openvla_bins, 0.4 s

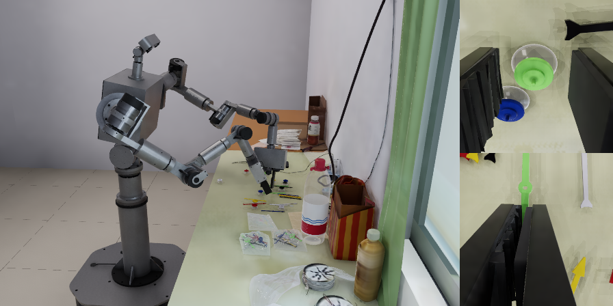R 160 157 1881, 44 83 35, 9 34 -94, 3. L 167 141 1986, -9 99 10, 94 12 -31, 35. Camera 843, 0 -94 -34

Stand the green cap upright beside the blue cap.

131 146 134 128 130 128 10 128 128 128 128 128 128 124
